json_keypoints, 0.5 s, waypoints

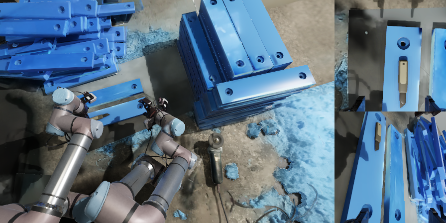R 441 -184 162, 70 46 -55, 62 0 79, 88. L 468 111 184, 0 0 -100, 100 4 0, 88. Camera 58 -217 1265, 27 -8 -96, -30 -95 0
{"right": {"points": [357.5, -239.1, 228.1, 408.3, -184.1, 119.9, 474.6, -184.1, 204.6]}, "left": {"points": [468.2, 110.3, 303.8, 521.7, 112.9, 183.7, 414.2, 108.4, 183.9]}}

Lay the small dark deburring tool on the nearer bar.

{"done": true}
